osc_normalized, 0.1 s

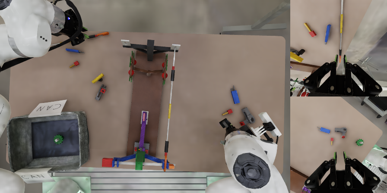R 340 -316 116, 10 -30 -95, -81 -58 10, 31. L 738 254 58, 7 -26 -96, 98 19 2, 26. Camera 455 -8 852, 2 2 -100, -1 -100 -2

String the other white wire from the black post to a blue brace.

[0.005, -0.059, -0.041, -0.025, -0.019, -0.058, 0.29, 0.000, 0.000, 0.000, 0.000, 0.000, 0.000, 0.40]
